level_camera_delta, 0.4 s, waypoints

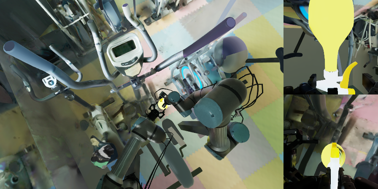R 214 1230 161, 0 100 0, 64 0 77, 16. L 181 1275 142, 65 0 76, -76 -1 65, 88. Camera 2074, 0 98 19, 100 0 0

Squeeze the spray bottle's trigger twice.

R500500500500500500484 L527498533500500500483
